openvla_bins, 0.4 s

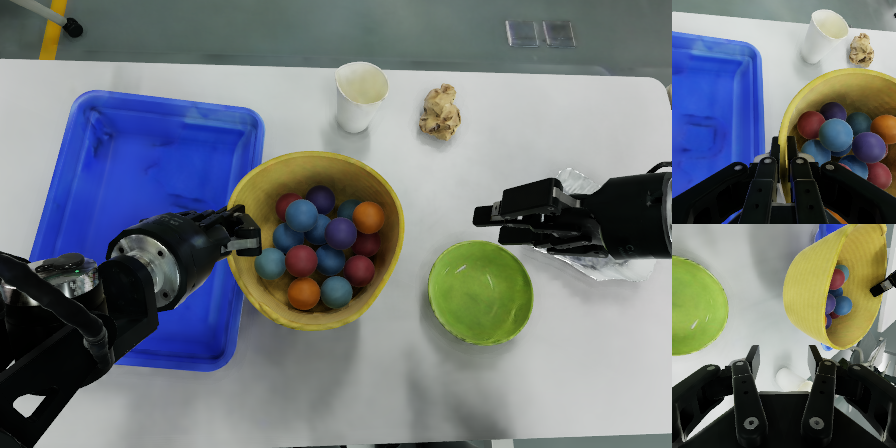R 173 2 523, -67 6 74, -70 -38 -61, 51. L -115 -9 538, 23 -29 93, 97 7 -22, 9. Camera 714, 8 -30 -95

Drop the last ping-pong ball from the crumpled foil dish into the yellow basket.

143 127 130 132 133 129 151 66 123 112 129 121 87 0
